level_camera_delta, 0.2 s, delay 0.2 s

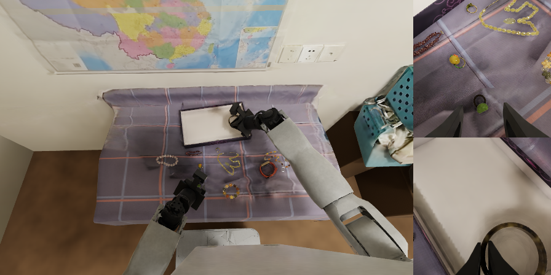R 115 794 437, -59 74 32, 47 0 88, 8. L -36 794 174, 34 73 59, 83 7 -56, 39. Base. Head 0 65. Camera 859, 0 90 43, 100 0 0

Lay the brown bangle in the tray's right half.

R494520506499500500492 L500523502498500501501 B500500501
